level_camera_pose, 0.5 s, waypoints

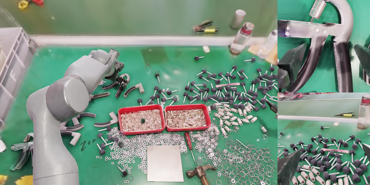R 544 686 422, -35 28 90, 93 0 36, 88. L -100 885 634, 18 93 32, 87 0 -49, 71. Camera 904, 0 84 55, 100 0 0
R636672355465528590593500536088 L475721409518593532587500451071

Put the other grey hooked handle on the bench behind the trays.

L470705405517593533589500455072
